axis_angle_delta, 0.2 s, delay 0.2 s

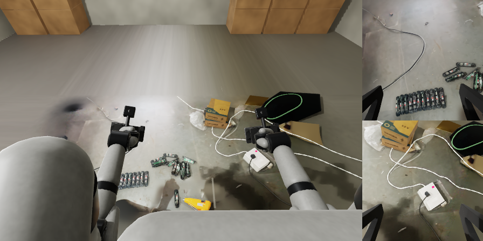R 594 -293 460, 75 -16 -64, -1 -97 23, 89. L 599 289 468, 76 13 -64, -1 -98 -21, 89. Base. Camera 65 58 1076, 70 0 -72, 0 -100 0

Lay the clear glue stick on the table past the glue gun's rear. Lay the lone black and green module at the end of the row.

right position: 0.0 0.0 -2.8
left position: 0.0 0.0 -2.8
base: 0.0 0.0 0.0
